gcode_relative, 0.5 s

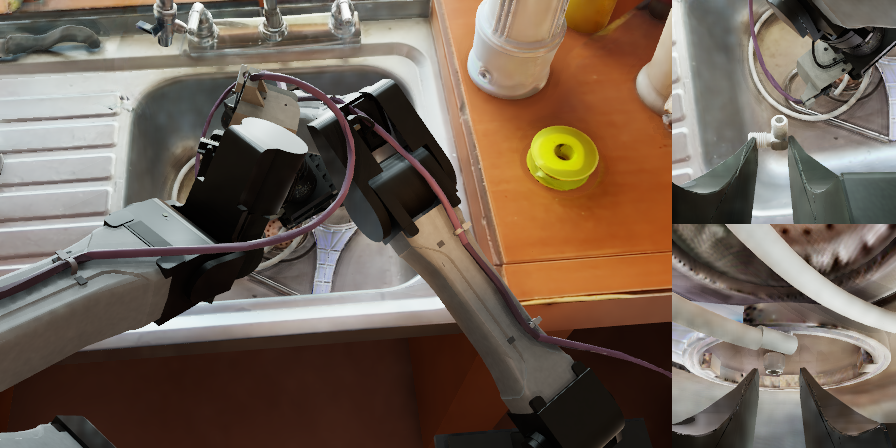R 442 -40 -184, 9 -26 -96, 91 42 -2, 25. L 292 90 80, 84 3 -54, -18 -92 -34, 18. Camera -117 4 701, 50 -4 -87, -8 -100 0

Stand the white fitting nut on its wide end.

T1 G91 G1 X0.0 Y1.7 Z14.6 A6.9 B0.9 C-12.4 S24.1
T2 G91 G1 X0.0 Y0.0 Z0.0 A0.0 B0.0 C0.0 S0.0
